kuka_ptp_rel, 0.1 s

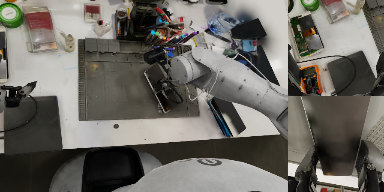R joints -25 -58 3 -87 -20 34 72, 375 -125 30, 1 0 -100, 42 -91 0, 64. L joints 110 -79 -121 -133 52 -30 -62, 351 345 225, 76 -22 -61, -28 -96 0, 120. Camera 154 199 856, 22 -28 -93, -6 -96 28

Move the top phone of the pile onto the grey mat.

R: PTP_REL {A1 -0.14, A2 -0.19, A3 -0.07, A4 0.46, A5 -0.05, A6 -0.17, A7 -0.23}
R: GRIP(45.5)
